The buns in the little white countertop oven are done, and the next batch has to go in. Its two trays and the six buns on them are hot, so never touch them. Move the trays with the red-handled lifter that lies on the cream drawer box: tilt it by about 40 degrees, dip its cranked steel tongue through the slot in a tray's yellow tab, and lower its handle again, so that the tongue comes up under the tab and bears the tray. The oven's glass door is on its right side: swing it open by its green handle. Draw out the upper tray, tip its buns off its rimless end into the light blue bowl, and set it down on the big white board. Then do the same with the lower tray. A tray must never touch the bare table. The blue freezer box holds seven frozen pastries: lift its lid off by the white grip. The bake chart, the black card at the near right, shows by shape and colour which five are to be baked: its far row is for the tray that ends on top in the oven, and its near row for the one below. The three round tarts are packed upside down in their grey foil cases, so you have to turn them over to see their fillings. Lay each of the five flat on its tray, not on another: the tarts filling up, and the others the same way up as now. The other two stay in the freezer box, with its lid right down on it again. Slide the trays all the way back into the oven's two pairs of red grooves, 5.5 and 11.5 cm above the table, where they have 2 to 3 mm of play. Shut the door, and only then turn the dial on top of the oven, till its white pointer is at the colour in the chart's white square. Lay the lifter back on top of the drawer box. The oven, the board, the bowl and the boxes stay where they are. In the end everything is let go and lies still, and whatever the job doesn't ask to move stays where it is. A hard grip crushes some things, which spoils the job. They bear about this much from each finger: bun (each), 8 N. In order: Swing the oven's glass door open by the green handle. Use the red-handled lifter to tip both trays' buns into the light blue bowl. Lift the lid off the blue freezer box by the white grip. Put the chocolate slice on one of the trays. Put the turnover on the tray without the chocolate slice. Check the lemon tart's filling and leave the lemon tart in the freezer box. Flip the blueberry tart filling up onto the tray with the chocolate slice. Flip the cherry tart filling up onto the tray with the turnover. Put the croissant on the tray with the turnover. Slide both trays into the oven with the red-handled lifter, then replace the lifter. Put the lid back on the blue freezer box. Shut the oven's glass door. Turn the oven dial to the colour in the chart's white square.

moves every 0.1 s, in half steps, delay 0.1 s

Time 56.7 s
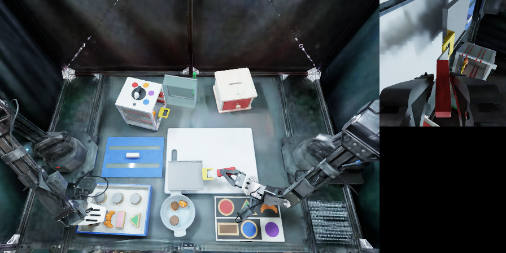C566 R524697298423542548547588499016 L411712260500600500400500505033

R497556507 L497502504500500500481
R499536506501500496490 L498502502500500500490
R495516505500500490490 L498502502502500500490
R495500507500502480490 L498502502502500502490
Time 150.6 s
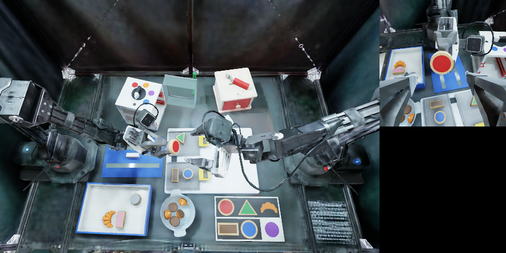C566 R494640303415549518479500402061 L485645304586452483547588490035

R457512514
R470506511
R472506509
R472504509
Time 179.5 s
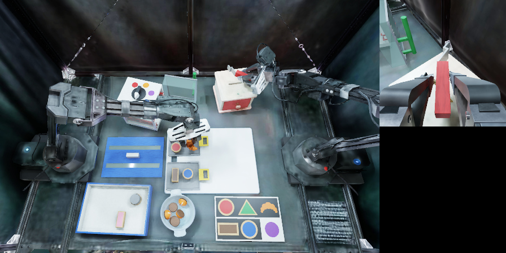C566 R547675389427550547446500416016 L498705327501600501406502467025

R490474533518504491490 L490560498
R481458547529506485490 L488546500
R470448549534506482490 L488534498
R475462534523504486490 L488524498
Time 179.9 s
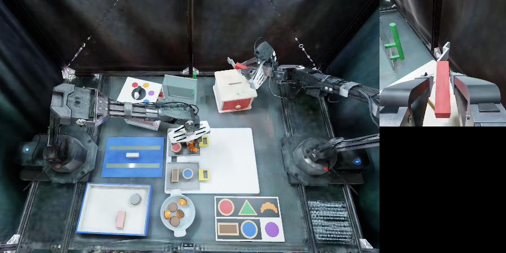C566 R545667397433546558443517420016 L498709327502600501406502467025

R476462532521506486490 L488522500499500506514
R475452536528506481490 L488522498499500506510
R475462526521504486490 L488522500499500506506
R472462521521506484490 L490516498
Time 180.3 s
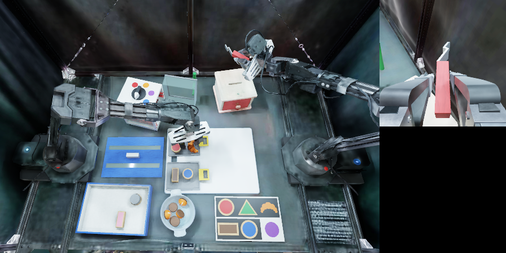C566 R542659403439543567442534426016 L497711327501600501406501467035

R467450524524508478490 L494510501
R473462515519504483490 L498504502
R466458508520502479490 L498472500
R462452507524506472490 L498438500
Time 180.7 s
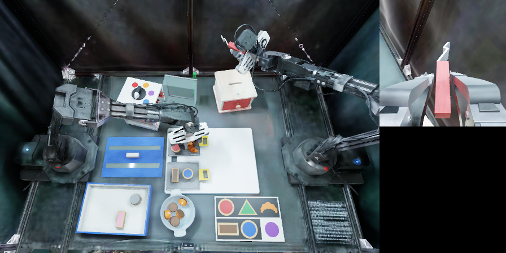C566 R538651406447540575444550433016 L496712327499600500406499467035

R449450492521506465490 L489424496500516498506
R443454477517504463490 L487420494501530492506
R444466461512500459490 L478442490501538492500
R446478451508498459490 L464466487501540496500
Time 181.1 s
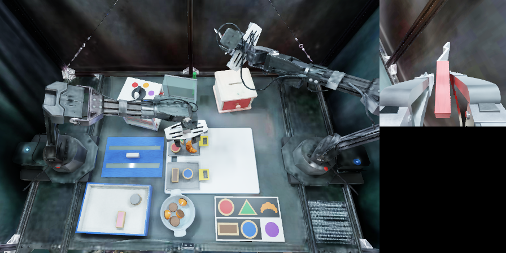C566 R530643404459542581456569442016 L493702327499600500402499481040

R446492439504494458490 L460476484500542498500
R448502431500492457490 L461480482500544498500
R449510425498488459490 L461482481500544498500
R453514424498486459490 L461484481501544496500
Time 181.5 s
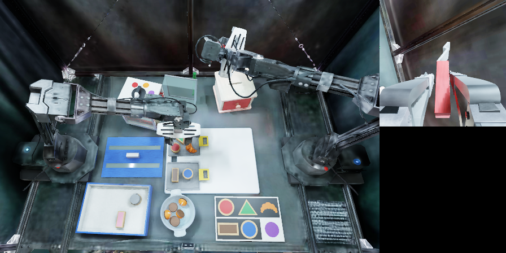C566 R521643393467551580479578441016 L485700326498600500400498507040

R471512448497490473490 L474486485501530496500
R473512446497488475490 L474488487501528496500
R473518440496486469490 L468490486500534498500
R475514449499488475490 L478490488500528498500
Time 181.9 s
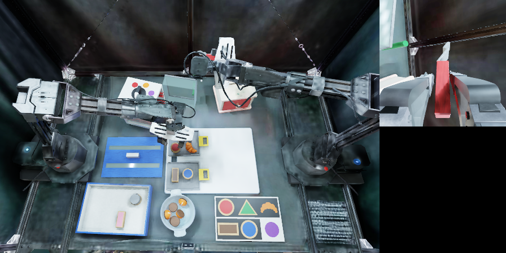C566 R517646383472559576498579438016 L479699324499600500404499527040

R473516440496484477490 L474492487500528498500
R473518436497482471490 L468490486501534496500
R481516450498486477490 L476490489501528496500
R478518441497482475490 L474492487501530496500
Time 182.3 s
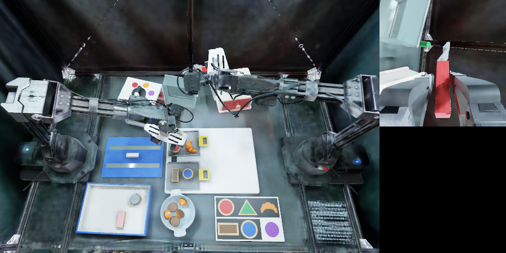C566 R513649373475565572515576437016 L474699323499600500410499544040

R480522435497480471490 L468494488500534498500
R483518448498484477490 L474494489502528498500
R483520438496482477490 L474494489502528498500
R484522432497478473490 L468498488500536498500
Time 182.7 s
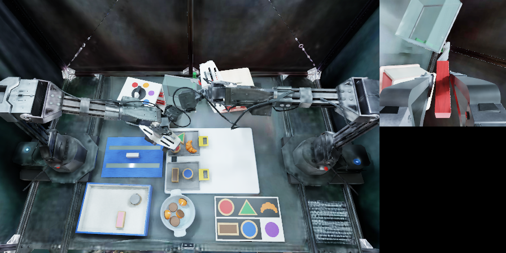C566 R510653364478571567533570437016 L469698322499600501419499559040

R489518449498484479490 L476496489500528498500
R487522441496480477490 L471498491500528498500
R490524433497478473490 L465500489500536498500
R491518450498482477490 L473500491500528498500
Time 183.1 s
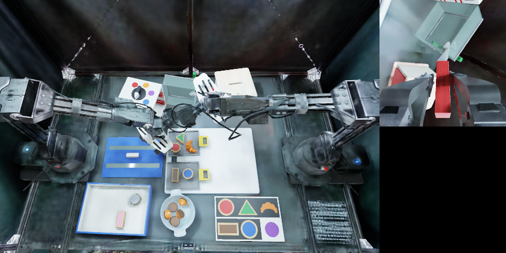C566 R509658354483576563550562439016 L463699322500600500432499574040

R493522440498480477490 L473500491500528498500
R494526434497476473490 L465500489500536498500
R495520448498482479490 L473500491500528498500
R495522442498480477490 L473502491500528498500
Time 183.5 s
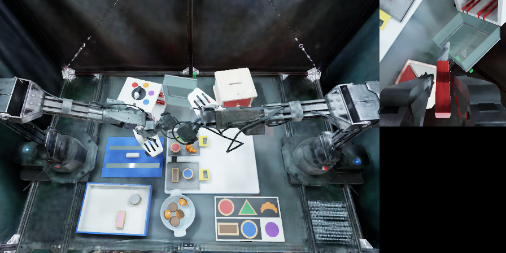C566 R508662344486579559565553445016 L457699321500600500447500584040

R498526433497476473490 L467504492500536500500
R499520449498480479490 L473502493500528500500
R501522441498478479490 L471506493500528500500
R504526438499474473490 L463508491500536498500
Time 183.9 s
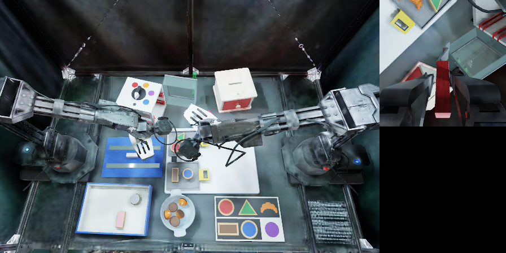C566 R508666335490582556576542451016 L452699320500600500462500593040

R503520452500480480490 L473504493500526498500
R504524444498478477490 L471506491500528498500
R508526436497474475490 L467508494500536498500
R509520453498480479490 L475506493500528500500
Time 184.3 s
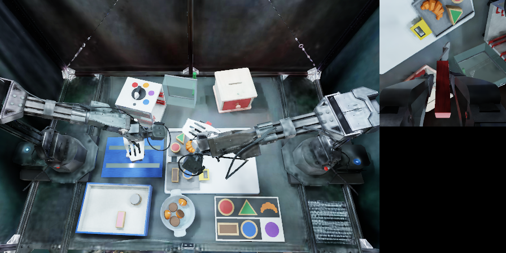C566 R509671326495585553587529461016 L446700320501600500481500598040

R508520445498478479490 L471508493500528500500
R511526439499474473490 L463512493502536500500
R518534428498468469490 L473510493502528500500
R523538421498466467490 L489506494500512500500
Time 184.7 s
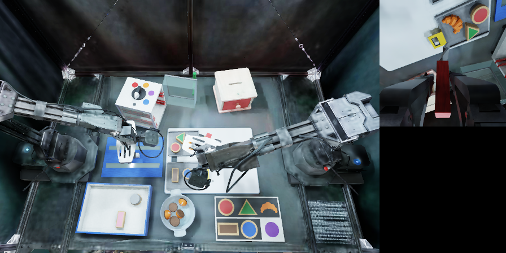C566 R511676316501586551595515474016 L441701319501600500499500600040

R526538424496466467490 L499504496
R525534433498470469490 L501502496
R519524453498478477490 L499502496
R513524464499482482490 L501502496
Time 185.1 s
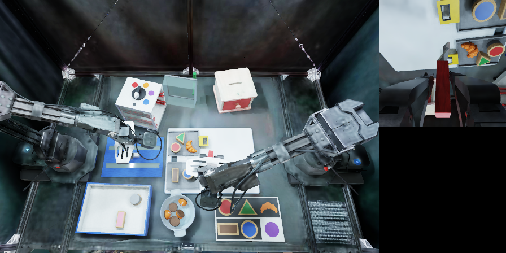C566 R515682304507587549599498490016 L440701319501600500500500600040

R510526469499484484490 L501502496
R509526471499484484490 L499502496
R506518477500488488490
R503516486501492496490
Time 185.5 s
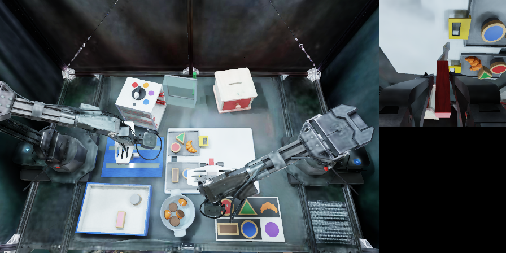C566 R516686300511587549599490497016 L440702319501600500500500600040

R501516492502494502490
R501518496501496506490
R504516499503496505490
R506514499502496509490
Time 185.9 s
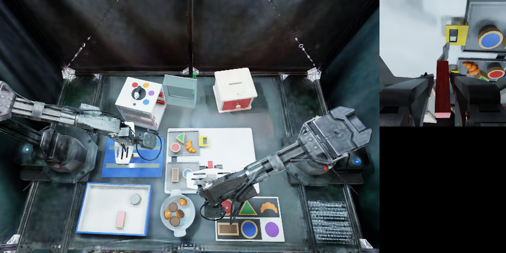C566 R515689299507587549600494497016 L440702319501600500500500600040

R511514498502496513490
R511512498501496516490
R511502498502494511490
R508496500503494505490
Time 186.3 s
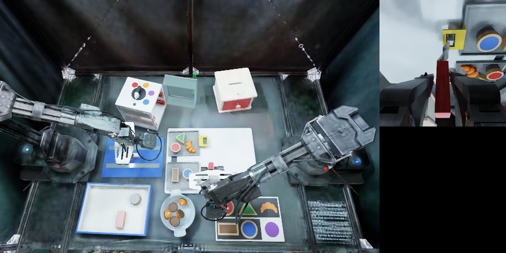C566 R515692299500587549600501498016 L440702319501600500500500600040

R508494500
R508494501
R508494500
R508494500
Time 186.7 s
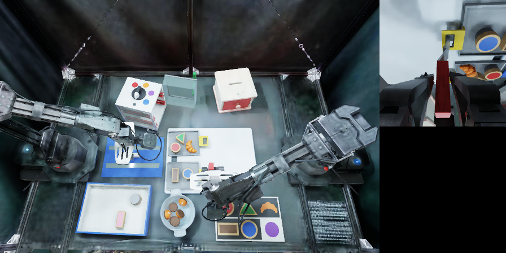C566 R515692299500587549600501498016 L440702319501600500500500600040

R506494499
R504496499
hold
hold
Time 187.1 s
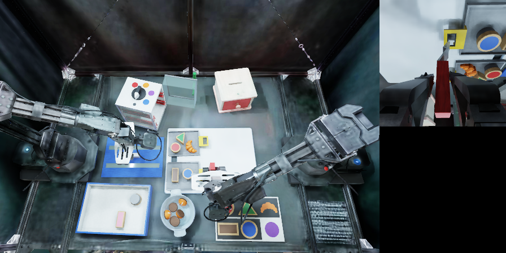C566 R516691299499587550600501500016 L440702319501600500500500600040

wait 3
R502506500499500504490
R504508503500500510490
R504510501500500512490
R502510498499500514490
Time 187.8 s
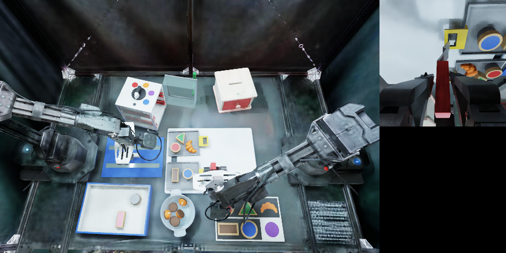C566 R517692299496587550600505500016 L440702319501600500500500600040

R500508500499500508490
R500504500
hold
hold
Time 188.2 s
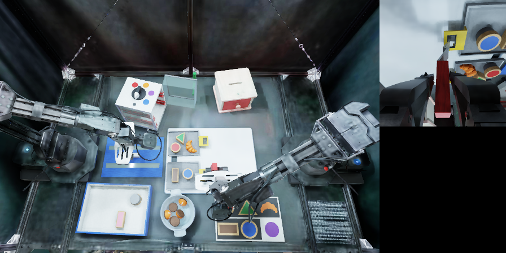C566 R517693299492586550600509500016 L440702319501600500500500600040

hold
R500510502501500506490 L500522500500500502500
R498516500500500512490 L496546501501500504500
R498522500501500518490 L498548502
R496522497500500520490 L500538500
R494520497500498520490 L500530502
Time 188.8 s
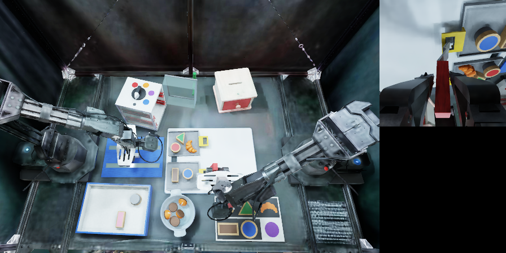C566 R517696300485585550598518499016 L440709319499600500501500600040

R492520499500498520490 L500528500
R494518501500498522490 L500526500
R496516499500498522490 L498526502
R500516498500498520490 L502512500500498498500
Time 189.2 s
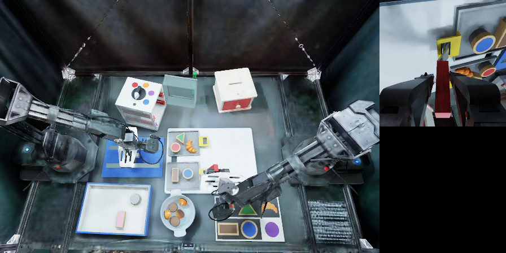C566 R516699300473583550595531499016 L440713319499600500501500600040

R502512498500498520490 L504500499499500496500
R504510499500498520490 L504496501
R507510497502498521490 L504496499
R506510499502498521490
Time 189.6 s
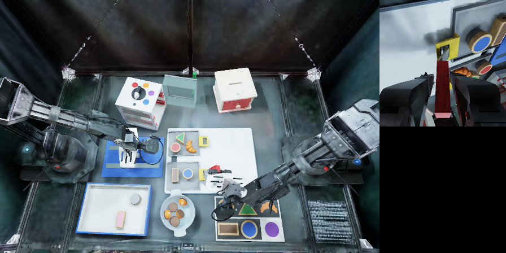C566 R517701300463578550590543498016 L440713319500600500500500600040

R506508499502498521490
R504508499500498520490 L502498502500500498460
R504508499500496520490 L502498502500500498460
R508516500502496521490 L500498500500500498475
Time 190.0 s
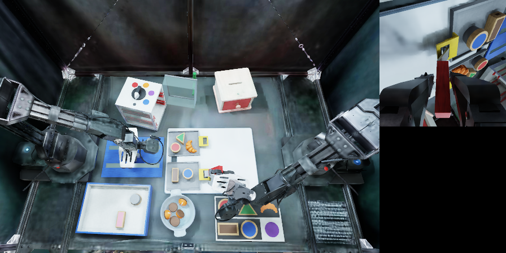C566 R518702300453573550583555498016 L440713319501600500500500600016

R510522500504498521490 L500498500500502500486
R508520500504498523490 L500498502500500500486
R509522504506498523490 L502500500500500500486
R509520504505496525490
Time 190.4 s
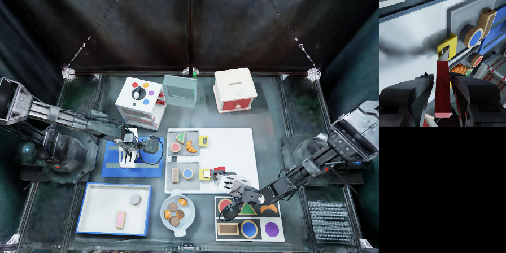C566 R519703299442564550573568498016 L440713319501600500501500600016

R509518504505496525490
R510518502505496525490 L500480500
R510520502505496527490 L500460500
R510518502505498525490 L504434501
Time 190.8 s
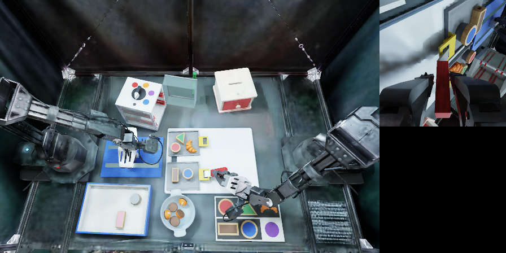C566 R521705299431552549559580498016 L439711319499600500501500600016

R507516503506498521490 L510422500
R506514503506498511490 L512440500
R503496505503498507490 L512468500
R502476500501498504490 L510488500
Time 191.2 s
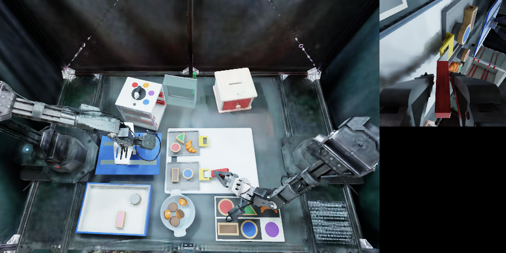C566 R521706299425545549551586500016 L439702319499600500501500600016

R502464502 L510492500
R502462502499502504490 L510492500
R504468503 L510494500
R504482503 L508496500
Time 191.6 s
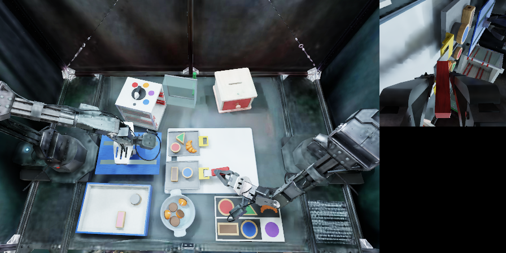C566 R521699299424544549549587499015 L440701319500600500501500600016

R504486503502500502490 L506498499
R504486503
R502482502
R502484502504502503490
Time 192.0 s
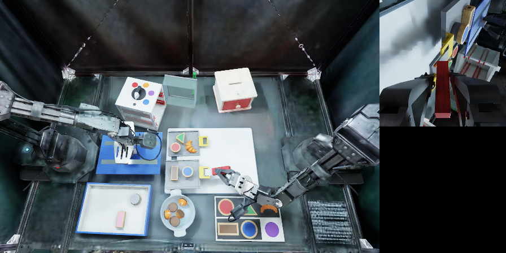C566 R521696299424543548549587499015 L440701319501600500501500600016

R502484502
R502484502
R500490502
R498494500
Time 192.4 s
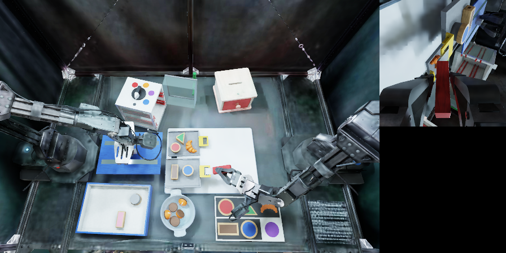C566 R522694299424542549548588499016 L440701319501600500501500600016

hold
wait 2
R504496531502506502490 L495496473
R509496559500510502490 L488492445498502500490
R509498559500510502490 L490492447
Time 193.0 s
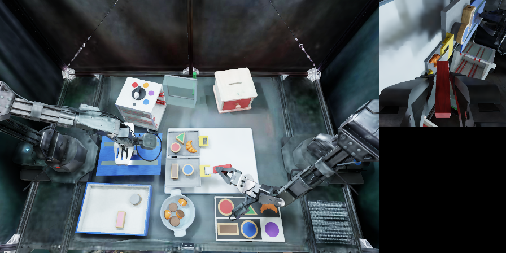C566 R522693304425541551547588498016 L440700313501600500501500600016

R511498569500514500490 L486492443
R515500574500514500490 L483492438
R516500586500516500490 L479490425498504500490
R512502565500512500490 L483494448
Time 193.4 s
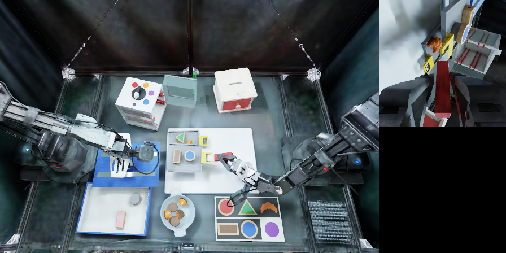C566 R524692315428541556547588495016 L438699303502600499501501600016

R513502561500512500490 L485492450
R515502570500512498490 L486490443
R516500586500516498490 L483488426498504498490
R514502566500512498490 L488492447498506498490
